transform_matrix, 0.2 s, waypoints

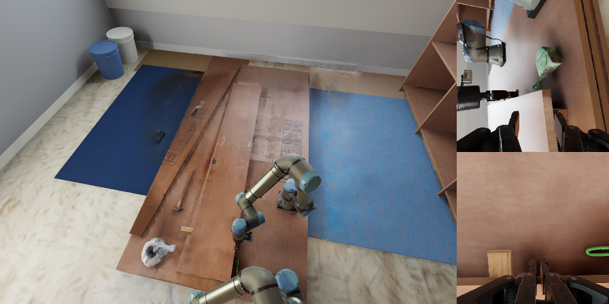R 300 108 30, 0 0 -100, -1 100 0, 8. L 350 420 85, -23 -89 -39, 10 38 -92, 46. Camera 239 687 1669, 13 -62 -77, -98 -21 0
right matrix: -1.000 -0.010 0.002 0.300 -0.010 1.000 0.001 0.108 -0.002 0.001 -1.000 0.030; gripper: 0.008
left matrix: -0.967 0.098 -0.234 0.350 0.254 0.379 -0.890 0.420 0.001 -0.920 -0.391 0.085; gripper: 0.046

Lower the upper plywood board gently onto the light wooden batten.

right matrix: -1.000 -0.007 0.006 0.305 -0.007 1.000 0.002 0.108 -0.006 0.002 -1.000 0.032
left matrix: -0.967 0.099 -0.233 0.350 0.253 0.379 -0.890 0.420 0.000 -0.920 -0.392 0.085; gripper: 0.045
